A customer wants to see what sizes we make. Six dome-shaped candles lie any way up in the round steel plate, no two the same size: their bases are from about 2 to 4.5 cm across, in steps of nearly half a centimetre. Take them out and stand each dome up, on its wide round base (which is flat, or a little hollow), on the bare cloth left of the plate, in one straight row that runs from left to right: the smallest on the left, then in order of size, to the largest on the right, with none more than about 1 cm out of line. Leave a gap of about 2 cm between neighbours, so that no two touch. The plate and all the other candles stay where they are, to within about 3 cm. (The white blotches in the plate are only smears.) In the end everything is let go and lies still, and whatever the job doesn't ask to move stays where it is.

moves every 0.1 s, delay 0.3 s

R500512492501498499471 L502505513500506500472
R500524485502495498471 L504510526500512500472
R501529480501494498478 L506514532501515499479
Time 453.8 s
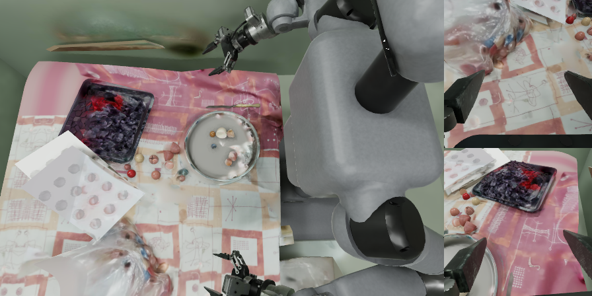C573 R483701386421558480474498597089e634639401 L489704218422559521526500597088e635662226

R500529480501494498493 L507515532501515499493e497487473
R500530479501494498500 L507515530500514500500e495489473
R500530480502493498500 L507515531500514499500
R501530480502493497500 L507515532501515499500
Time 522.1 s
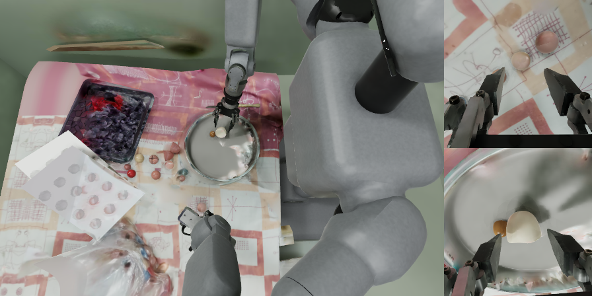C573 R501756344480589459594506467056e516613428 L481741252483598513557499582046e497587200

R498507497
R498507497e488503491
R499504498e488500491
R501502500
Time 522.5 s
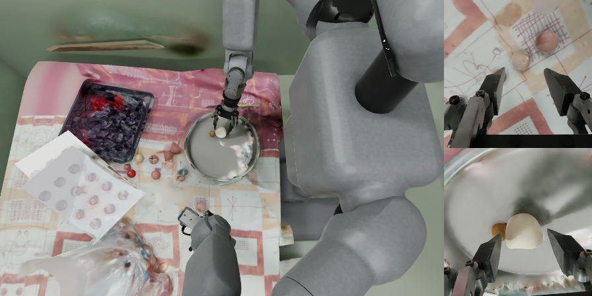C573 R500759343480589459594506468056e513615426 L481741252483598513557499582046e497587200

hold
hold
hold
hold
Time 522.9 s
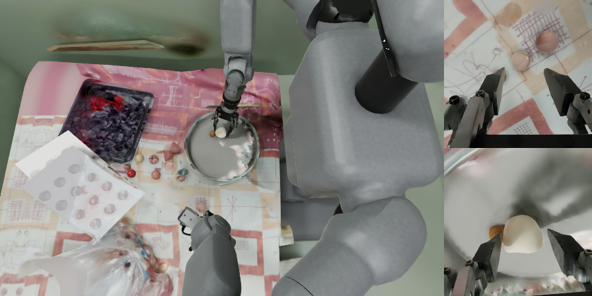C573 R500760342480589458594506468056e510616423 L481741252483598513557499582046e498587200

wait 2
R500500500500500500460 L501500504505495498530
R500500500500500500460 L503499508511489495530
R500500500500500500460 L501499509513487496522
R500500500500500500460 L499499509513487497507
R500485502500505498460 L502499510511487497500
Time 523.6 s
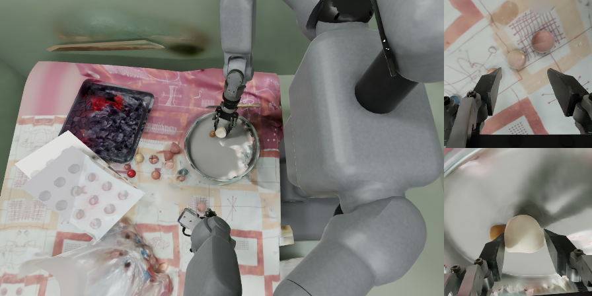C573 R500760342480589459594506468046e510615423 L482741253485597517553493585062e499588198

R501471504500510496460e518477513 L501499510510488498500
R501469501499509497490e520478514 L502498512509491499500e513513482
R499477497499511496490 L504498515509490499500e515517481
R498484493499516494490 L506497521512487499500
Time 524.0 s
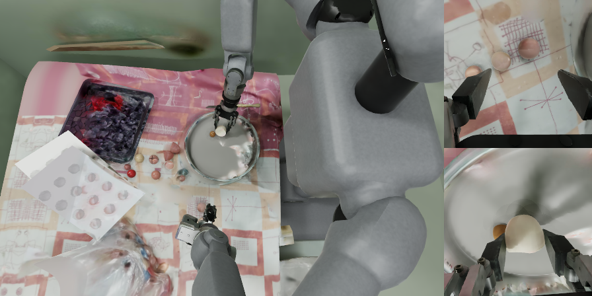C573 R500757344480590460593504463045e511614425 L483740257485594531535476590076e506592188

R495487486498517494490 L508497525513486500500
R494490483498517493490 L510497526513486501500
R494492480499516493490 L512496530514487501500
R493491475499515494490 L513496531514487501500
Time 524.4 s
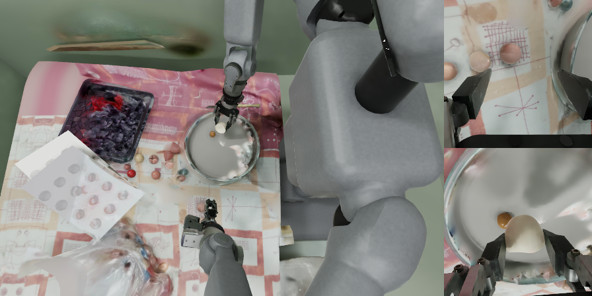C573 R499749343479591464583497445045e516609428 L484739263480589542519462590076e512599181

R492489471498515494490 L512496531514487503500e512535489
R492489470498516493490 L513496531515488504500e512539491
R490488468498516494490 L514496530515489504500
R489487466498515494490 L513496529515489504500
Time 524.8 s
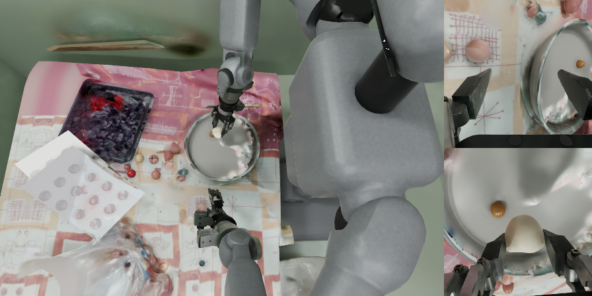C573 R496746336480593469566489425045e513612425 L488738274468579553503445584076e516609176

R490487467499515494490 L512497526515490505500e515546497
R488488469499516494490e475502476 L511499524515491506500e522550497
R490490471498516494490e478500477 L508500518515491507500
R488490476499515494490 L507500516515492508500
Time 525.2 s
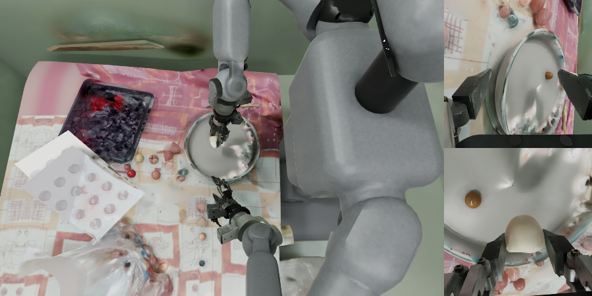C573 R493742325483595473543482411045e505615419 L492735286453563562495428569076e520625175

R489491479499516494490 L506502513515493509500e540548499
R490492480499517495490 L504502510515494509500e552548499
R495495484499516494490 L499504507514494509500
R496495487498516493490e491499489 L496503509514495510500
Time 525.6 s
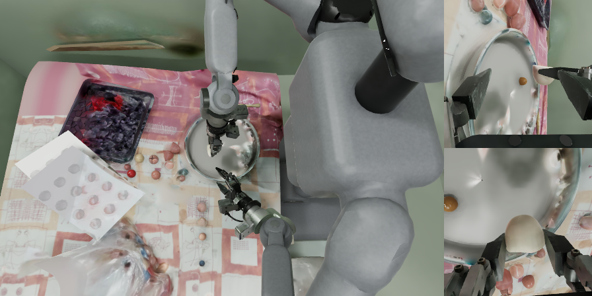C573 R490738315486596476518479404045e497616411 L495733294439541568498414550076e529644175

R495496490499516494490e492496489 L490503514512496510500e525539518
R493496492500513496490 L486505514509497508500e522534518
R496497492499510497490 L486503512507498506500
R498498495499505498490 L487502509504499504500
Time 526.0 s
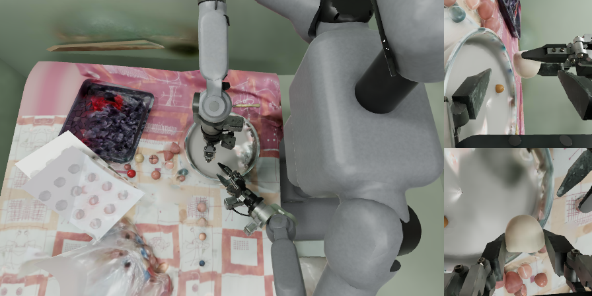C573 R488736310491597478491477403045e493617407 L495732299431516570508405530076e543660178

R501500498e497494495 L490502508502500503500e513514508
Re496491495 L491501507502500502500e518512507
L492502504502498501500
L493501504
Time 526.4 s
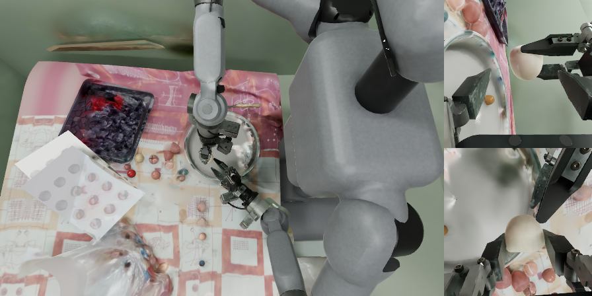C573 R487735308492597479478477405045e492617405 L490733305429504570516404522076e548670183

L494500504501500502500
L494500503e514508505
L494500504501500501500e518509505
Re497494496 L494501502
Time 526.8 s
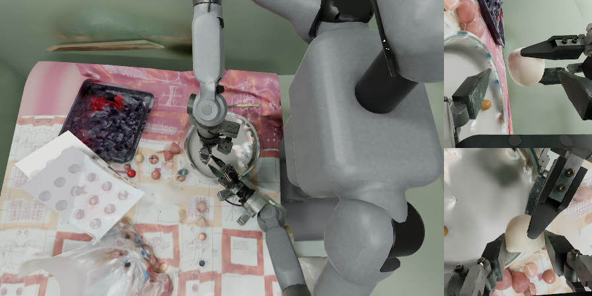C573 R487735308492597479479478405045e491615403 L488733307428502570517403520076e552674186

Re497494496 L496501501
L498500500
hold
hold
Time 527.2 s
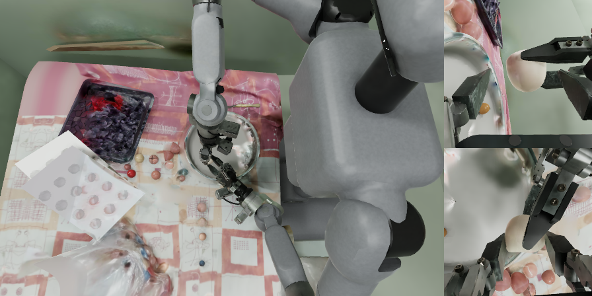C573 R487735307492597478478477405045e491614403 L486733308429500570518403518076e556676187

hold
L499499501500499501460
L499499503500499501460
L500499503500500500460
L499500500500500500460e507502501
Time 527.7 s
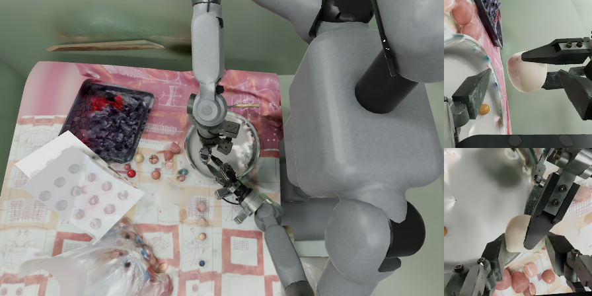C573 R487735308492597479479477405045e490614402 L486733308428500570518403519071e556676187

L500500500500500500460e507502501
L500500499500500500460
L500500500500500500460
hold
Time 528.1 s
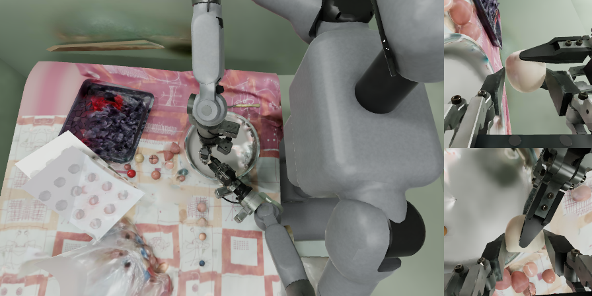C573 R486735308492597479478477405045e490614402 L486733309428500570519404519044e557677188

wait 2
R500500500500500500524
R500500500500500500524
R500500500500500500521
R500500500500500500508
